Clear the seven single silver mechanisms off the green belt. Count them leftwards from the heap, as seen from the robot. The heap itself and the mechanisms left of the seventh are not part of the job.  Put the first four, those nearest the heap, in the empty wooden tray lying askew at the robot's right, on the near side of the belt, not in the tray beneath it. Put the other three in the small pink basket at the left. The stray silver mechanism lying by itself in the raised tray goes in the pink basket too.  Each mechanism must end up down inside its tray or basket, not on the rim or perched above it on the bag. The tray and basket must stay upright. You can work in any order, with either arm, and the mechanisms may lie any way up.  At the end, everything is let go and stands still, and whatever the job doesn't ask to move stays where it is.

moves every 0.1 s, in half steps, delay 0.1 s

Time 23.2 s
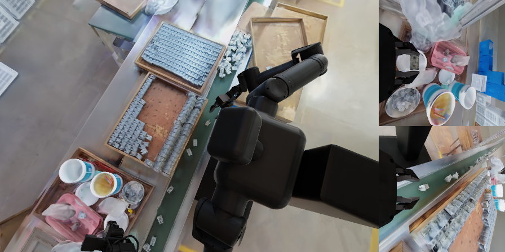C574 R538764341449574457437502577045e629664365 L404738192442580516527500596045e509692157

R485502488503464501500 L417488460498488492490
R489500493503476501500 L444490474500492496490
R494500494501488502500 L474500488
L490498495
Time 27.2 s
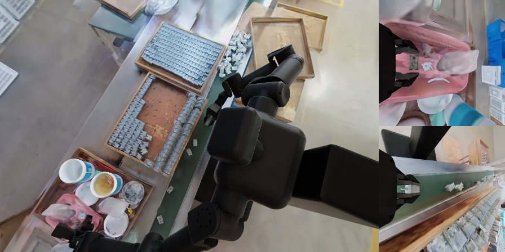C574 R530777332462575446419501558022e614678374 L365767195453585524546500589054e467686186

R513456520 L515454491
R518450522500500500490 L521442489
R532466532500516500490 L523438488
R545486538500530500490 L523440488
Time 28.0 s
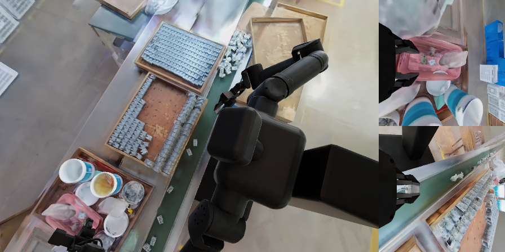C574 R547767351445574462443500582022e631660364 L377749195453585525547500589054e479681167

R601490600502554499490 L610488538497510499500
R600488601502554499490 L618492540498510501500
R600488601501554497490 L621498536501508502500e586506457
R598486599500554500490e525498426 L623502532500508500500e594530470
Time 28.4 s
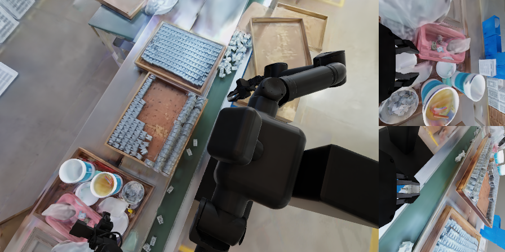C574 R570764374435575490485501599022e642655345 L401745204453584528552501585054e496679155

R598486599500554500490e520508429 L625506531502508503500
R596484603503558501490 L622504531503508505500
R594484604503558501490 L623514525505508504500
R596486603502558499490 L621518522506508506500
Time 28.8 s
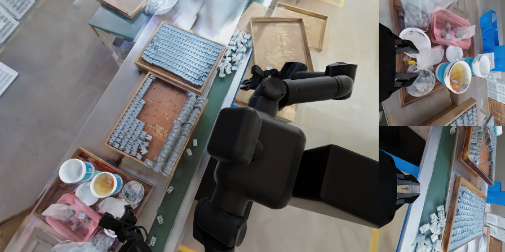C574 R587762391435575514522501598022e645656334 L423746210453582532557501582054e515684151

R596486603502558499490 L625526520506508506500
R595484601502560499490e500520474 L626528519506510506500
R597486600502560499490e499528479 L627532520504510502500
R593484602503558501490 L627536520503508501500
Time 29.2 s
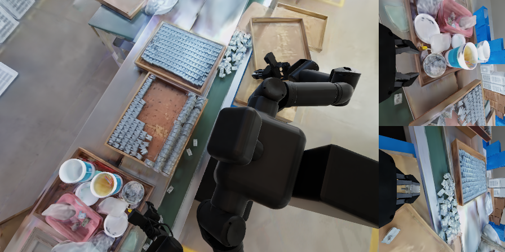C574 R611760414450576543566501575022e645659330 L449751215450577538563502578054e542680151

R594486604503556501490 L629532526504508500500
R595488601502554499490 L631530530503508498500
R584490594502548499490 L615524530502506496500
R574490586503542501490e487536532 L601520527501506494500e547462511
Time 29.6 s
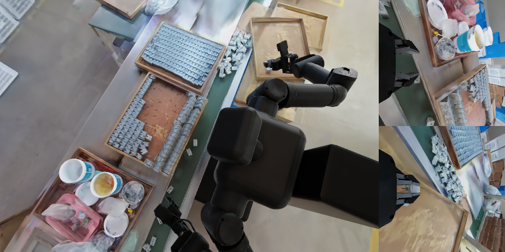C574 R629758432469576557588500547022e644664332 L470756220451576542567502574054e556672152

R552492562503530501490e489532523 L571512520
R532494544503522501490 L549508515
R514496522501510502490 L521502508
R501496509 L509500504
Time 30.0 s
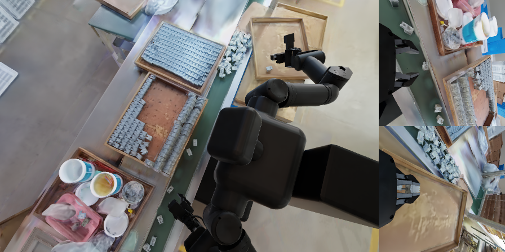C574 R639757443481575563596500528022e642668336 L483758223453577544569500573054e562667153

R499498503
R498498504
R498498504
R498498504
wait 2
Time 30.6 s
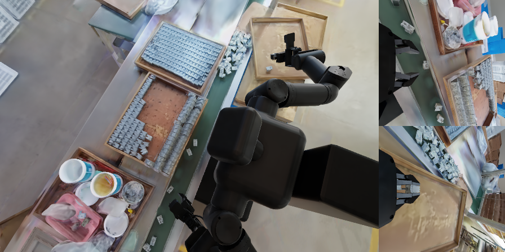C574 R639757443481575563596500528022e642669337 L484758224453577544568500573054e562667153

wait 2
R498514508 L491510512500500500473
R498528515497500499490 L482520525500500500473
R491552520494500499490 L468534543501500502481
R489568523 L462544556503498501495
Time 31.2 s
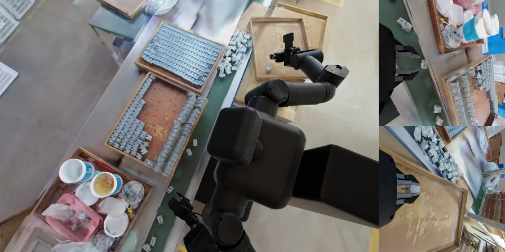C574 R639762446482576562596500528022e639672341 L481762228452577543568501573028e559674154

R488564519 L465542550
R492552517 L469536538
R494538513 L479530523
R494530509 L483524515
